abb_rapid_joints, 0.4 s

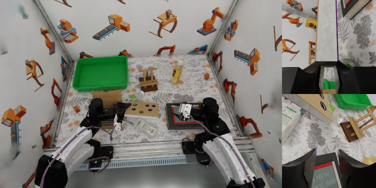R joints 14 21 24 -24 -47 -43, 170 -156 183, 45 86 -26, 84 -30 45, 42. L joints -23 46 18 8 53 81, 206 91 174, 21 -96 -17, -48 5 -88, 17. Camera -193 27 950, 52 -1 -85, -5 -100 -2
T_ROB_R: MoveAbsJ [13.8,21.4,24.3,-24.5,-47.4,-43.4], vmax, fine, tool0;
T_ROB_R: g_MoveTo 42.3;
T_ROB_L: MoveAbsJ [-23.2,45.6,18.4,7.9,53.2,80.9], vmax, fine, tool0;
T_ROB_L: g_MoveTo 16.7;

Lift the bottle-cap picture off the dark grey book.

T_ROB_R: MoveAbsJ [19.9,13.1,16.7,-7.7,-56.2,-64.7], vmax, fine, tool0;
T_ROB_R: g_MoveTo 42.4;
T_ROB_L: MoveAbsJ [-23.2,45.1,19.7,8.8,54.3,80.1], vmax, fine, tool0;
T_ROB_L: g_MoveTo 0.4;
